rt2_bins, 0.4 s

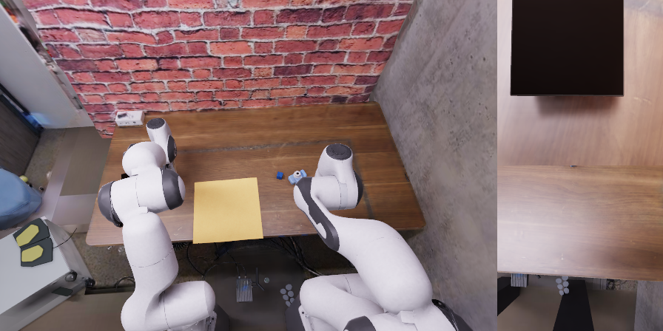R 322 -250 289, -4 -1 -100, 3 -100 1, 78. L 644 353 97, 0 3 -100, 98 21 1, 73. Camera -109 9 1238, 53 -1 -85, -6 -100 -3

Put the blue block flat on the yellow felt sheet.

0 128 128 128 128 128 128 0 129 126 146 129 128 128 1
